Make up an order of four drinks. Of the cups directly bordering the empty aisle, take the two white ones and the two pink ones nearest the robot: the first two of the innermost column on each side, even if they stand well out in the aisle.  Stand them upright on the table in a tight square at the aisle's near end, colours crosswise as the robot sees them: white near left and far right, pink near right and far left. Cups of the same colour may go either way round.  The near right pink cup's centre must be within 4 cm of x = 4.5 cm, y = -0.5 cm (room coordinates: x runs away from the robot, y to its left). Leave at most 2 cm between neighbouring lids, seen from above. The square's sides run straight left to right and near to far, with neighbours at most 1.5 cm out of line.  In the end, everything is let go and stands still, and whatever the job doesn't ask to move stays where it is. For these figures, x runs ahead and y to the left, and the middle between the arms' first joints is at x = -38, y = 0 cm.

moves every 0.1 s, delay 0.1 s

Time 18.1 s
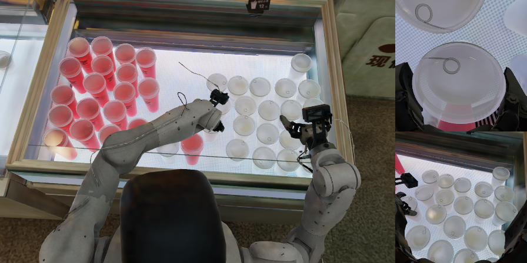C567 R574721362483525595598498518127e578771261 L510799385517594529586501449101e437716324

L467494497500489500490
L467501498501489500490
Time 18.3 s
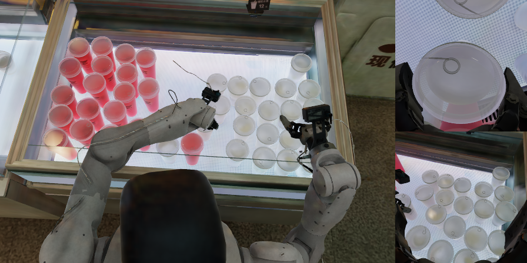C567 R574721362483525595598498518127e578771261 L501797385514594531591500459101e428715325

L475508498501492501490
L482513498500494501490
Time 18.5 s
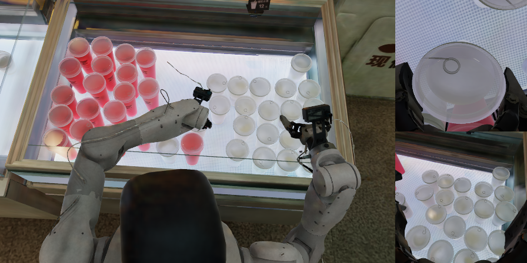C567 R574721362483525595598498518127e578771261 L494798385511594533594501465101e424716326

L493512498
L497510498
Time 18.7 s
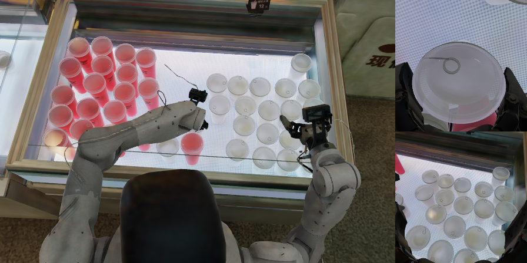C567 R574721362483525595598498518127e578771261 L493800385510594533595501468101e423717326

L500505499
L501502500
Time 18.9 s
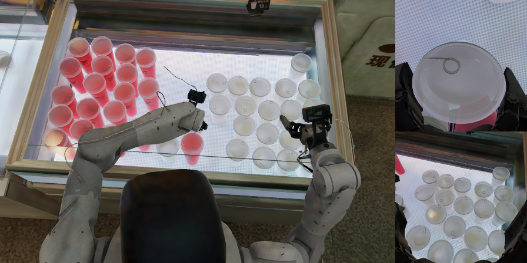C567 R574721362483525595598498518127e578771261 L493801385510594533595501468101e423718326

hold
hold
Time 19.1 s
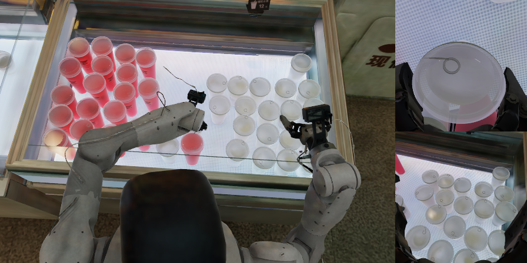C567 R574721362483525595598498518127e578771261 L493801385510594533595501468101e423718325

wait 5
L500503500
L500506500
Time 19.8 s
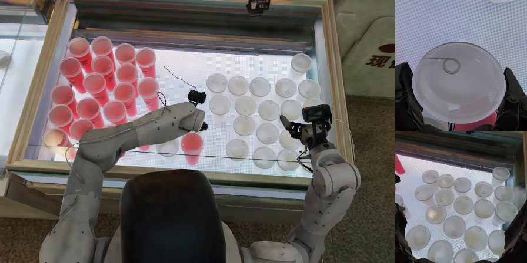C567 R574721362483525595598498518127e578771261 L493802385510594533595502468101e423718325

L500509499
L500510498
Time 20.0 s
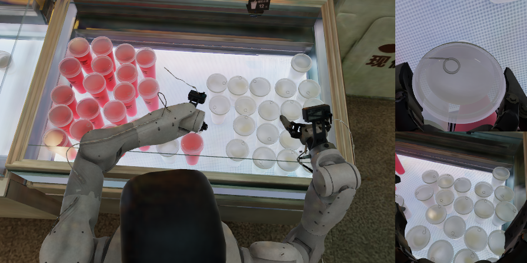C567 R574721362483525595598498518127e578771261 L493803385510594533595502468101e423719325

L500506499499500500514
L500503499499500500513
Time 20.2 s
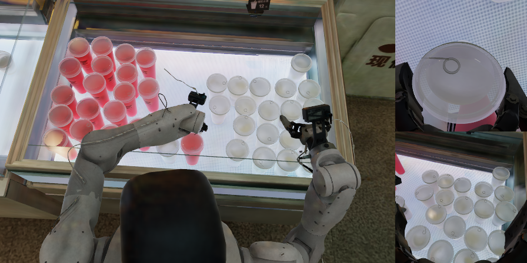C567 R574721362483525595598498518127e578771261 L493805385510594533595502467102e424719325

L499502499499500500510
L499501498
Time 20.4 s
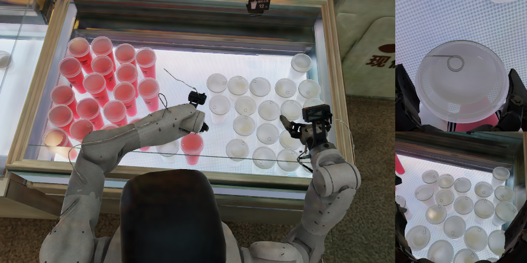C567 R574721362483525595598498518127e578771261 L493805385510594533595501467112e424719325

L499490498
L499480498
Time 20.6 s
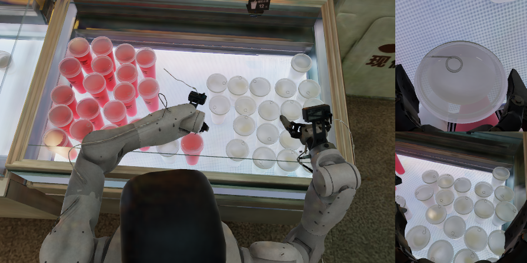C567 R574721362483525595598498518127e578771261 L493804385510594533594501467112e424719325

L499459500
L499445499
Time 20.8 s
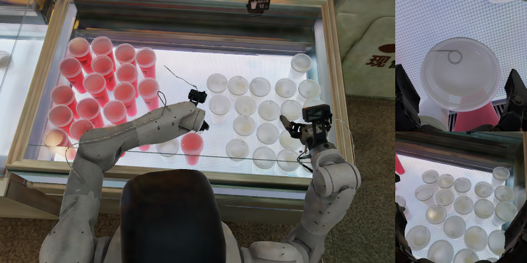C567 R574721362483525595598498518127e578771261 L493797384509594532595502467112e422714326

L489442498500503500500
L478447495499506500500
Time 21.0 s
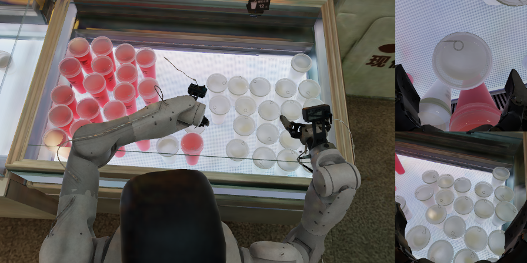C567 R574721362483525595598498518127e578771261 L492787384510594532594502466112e419709327

L456466490497511502500
L441480485495516502500
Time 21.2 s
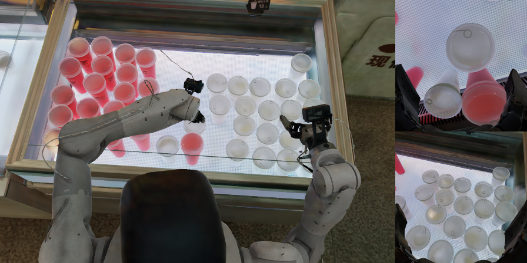C567 R574721362483525595598498518127e578771261 L487778383512595530592501461112e412703327

L426494480494518504500
L421499479494519504500e437496474
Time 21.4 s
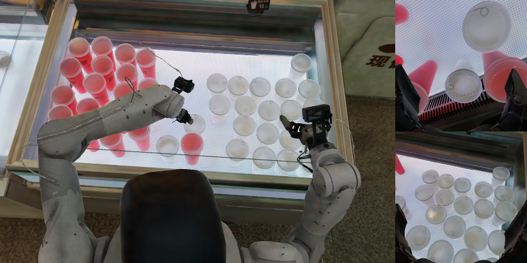C567 R574721362483525595598498518127e578771261 L470774380514596524584502446112e397699323

L425502479493518504500e445500472
L431503480493516503500
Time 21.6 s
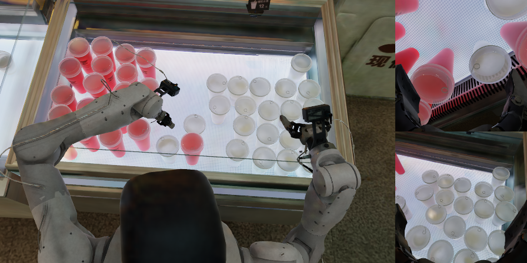C567 R574721362483525595598498518127e578771261 L458774377514597520577502436112e388698320

L449502485495512502500
L463502489497507502500
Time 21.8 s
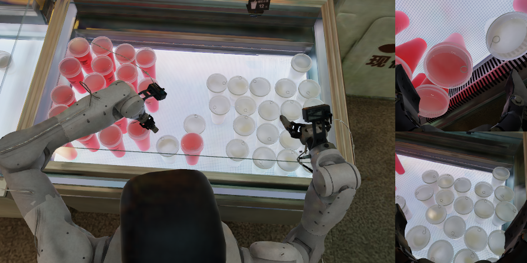C567 R574721362483525595598498518127e578771261 L446774375514598514569501428112e380697315

L483502494498504501500
L493502496
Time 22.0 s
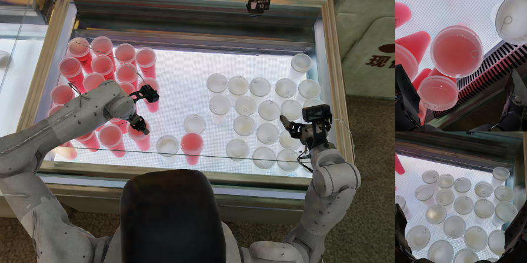C567 R574721362483525595598498518127e578771261 L440774373514598512566500425112e376697312

L498501498
L498502498
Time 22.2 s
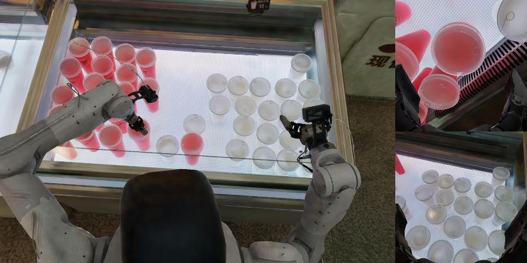C567 R574721362483525595598498518127e578771261 L439774373514598512565500424112e376697312

L499502498
L499501498
L498502498
L498502498
L499502498
L499502498
L498502498
L498502498
L499502498
L499508499
L498514501
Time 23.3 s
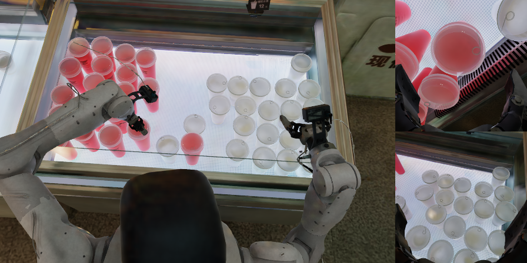C567 R574721362483525595598498518127e578771261 L439774373514598512565500424112e376697312

L498527501
L498536500
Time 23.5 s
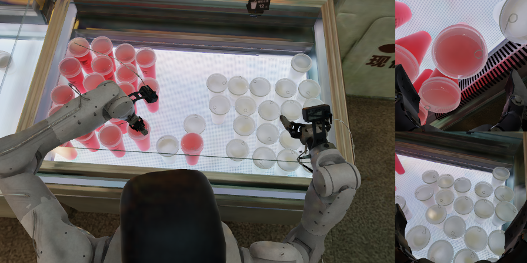C567 R574721362483525595598498518127e578771261 L439777374514598513565501424112e376698313

L498540497
L498539496
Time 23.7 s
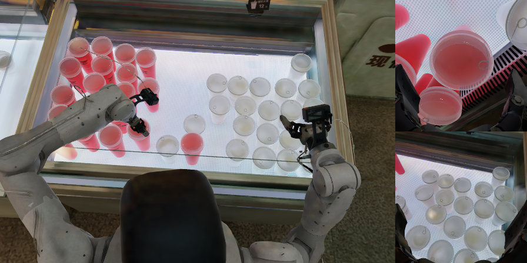C567 R574721362483525595598498518127e578771261 L439784375514598513565501424112e377701314

L498531496
L498524496
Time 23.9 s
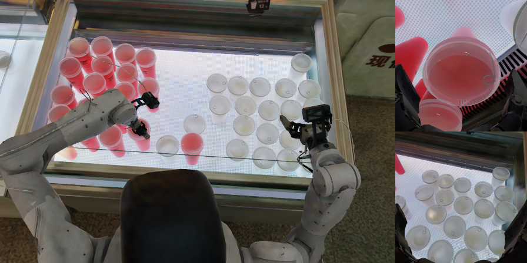C567 R574721362483525595598498518127e578771261 L439791375514598512565500424112e378703314

L499513497499499500464
L499507496499500500464
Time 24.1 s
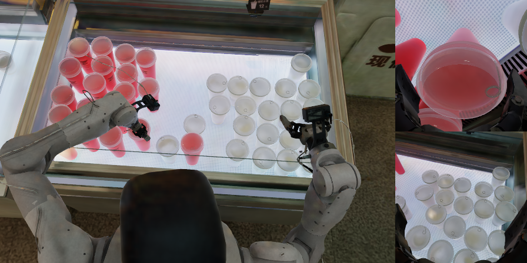C567 R574721362483525595598498518127e578771261 L439794375514598512565500424107e379705315

L498503498499500501475
L498503498499500501476
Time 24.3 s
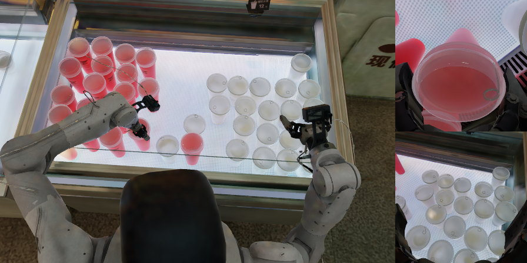C567 R574721362483525595598498518127e578771261 L439794375514598512565500424101e379705315

L498498497499500500476
L498494497
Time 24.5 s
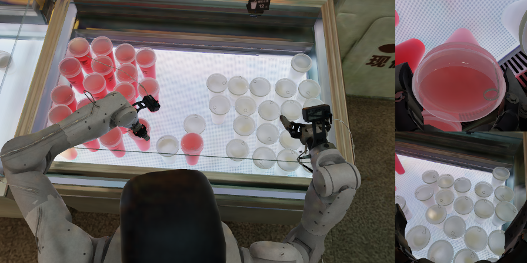C567 R574721362483525595598498518127e578771261 L439794375514598512565500424101e379705315

L506485504
L516477513
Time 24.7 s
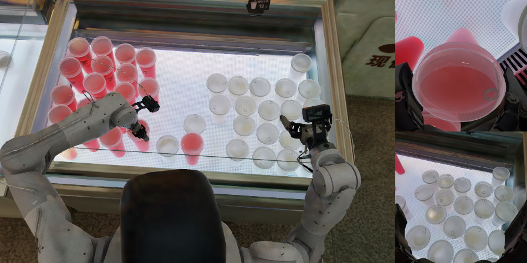C567 R574721362483525595598498518127e578771261 L439794374513599510565499424101e379705315

L534477523502500500490
L545481528
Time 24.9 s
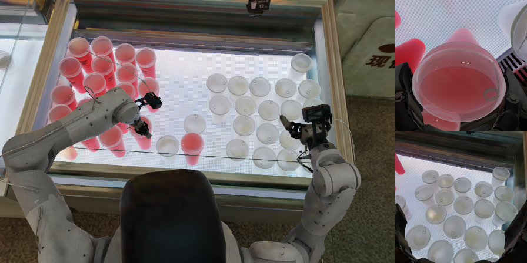C567 R574721362483525595598498518127e578771261 L443790377513599510565500424101e383704317

L552492523
L552500519502499499490e544512518
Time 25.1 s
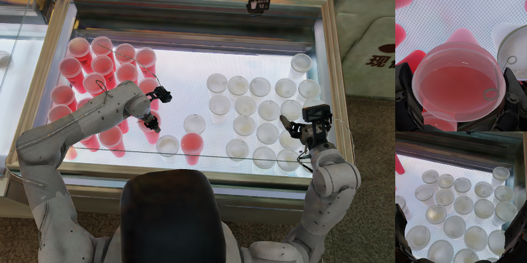C567 R574721362483525595598498518127e578771261 L453787381513599511565500424101e391704321

L540509510e534514511
L530514504
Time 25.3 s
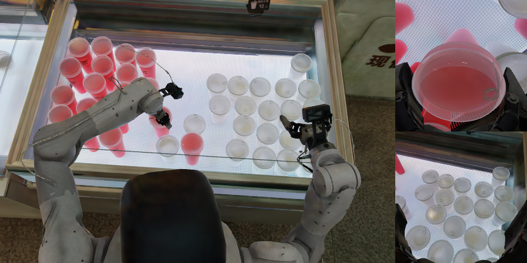C567 R574721362483525595598498518127e578771261 L463788384513598513565501424101e399706324

L514512502
L504509501
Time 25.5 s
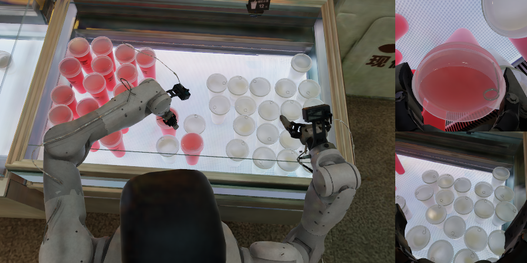C567 R574721362483525595598498518127e578771261 L468791385513598513565501424101e404708325

L498505500
L499501500
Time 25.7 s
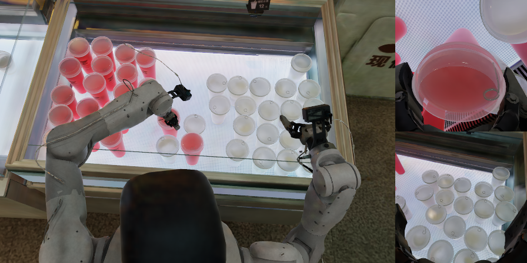C567 R574721362483525595598498518127e578771261 L468792385513598513566501425101e405709325

hold
hold
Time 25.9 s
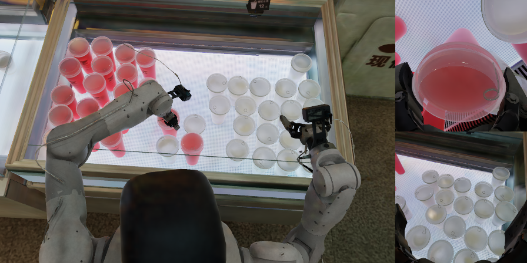C567 R574721362483525595598498518127e578771261 L468793385513598513566501425101e405709325

L501503500
L501506500
L501509500
L500509500
